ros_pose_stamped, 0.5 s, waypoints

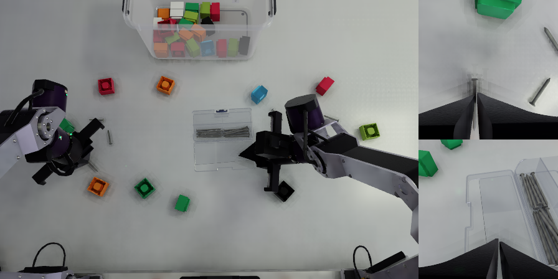R 267 -63 14, 10 68 -72, 99 -12 2, 0. L 264 291 18, -2 -1 -100, 71 -70 -1, 2. Camera 119 6 751, 24 1 -97, -3 -100 -2
right_pose: {position: {x: 0.2672, y: -0.0627, z: 0.0138}, orientation: {x: -0.692, y: -0.619, z: -0.284, w: 0.240}}
right_gripper: {position: 0.0000}
left_pose: {position: {x: 0.2639, y: 0.2911, z: 0.0180}, orientation: {x: -0.923, y: -0.385, z: 0.010, w: 0.001}}
left_gripper: {position: 0.0022}

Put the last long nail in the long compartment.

right_pose: {position: {x: 0.2631, y: -0.0660, z: 0.0080}, orientation: {x: -0.700, y: -0.615, z: -0.272, w: 0.240}}
right_gripper: {position: 0.0004}
left_pose: {position: {x: 0.2681, y: 0.2910, z: 0.0471}, orientation: {x: -0.923, y: -0.385, z: 0.002, w: -0.004}}
left_gripper: {position: 0.0000}
